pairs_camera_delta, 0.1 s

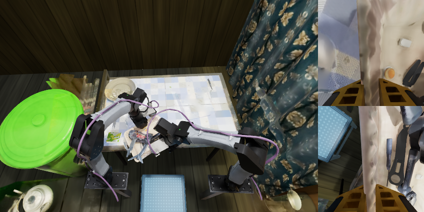R 25 193 871, -29 39 88, -54 -82 19, 6. L -90 101 939, 23 53 82, 53 63 -56, 13. Camera 926, -1 -54 -84

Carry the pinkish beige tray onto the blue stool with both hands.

R: position x=+14 y=+9 z=-16 rotation rx=+4.3 ry=-5.7 rz=-7.0 grip=-6 | L: position x=-2 y=+25 z=-35 rotation rx=+2.5 ry=-6.0 rz=-7.5 grip=-13
